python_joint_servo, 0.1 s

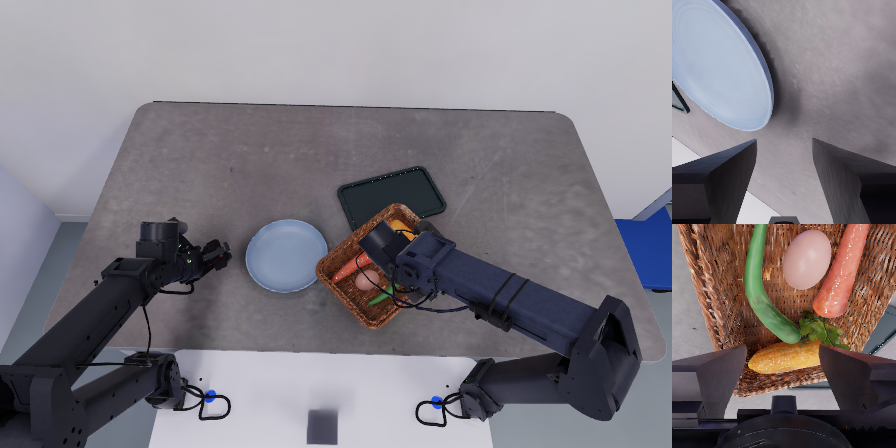R joints 45 79 54 -50 24 88, 244 -148 115, 45 -8 -89, 65 71 27, 63. L joints -3 61 29 -22 20 -27, 265 238 82, 52 -36 -78, -18 84 -51, 40. Camera -112 -18 858, 53 0 -85, 3 -100 1
right.servo_j([0.794, 1.371, 0.951, -0.864, 0.418, 1.541])
right.gripper.move(0.063)
left.servo_j([-0.056, 1.069, 0.510, -0.390, 0.341, -0.466])
left.gripper.move(0.040)

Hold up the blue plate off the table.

right.servo_j([0.752, 1.578, 1.185, -1.056, 0.224, 1.702])
right.gripper.move(0.058)
left.servo_j([-0.054, 1.296, 0.674, -0.535, 0.419, -0.424])
left.gripper.move(0.028)
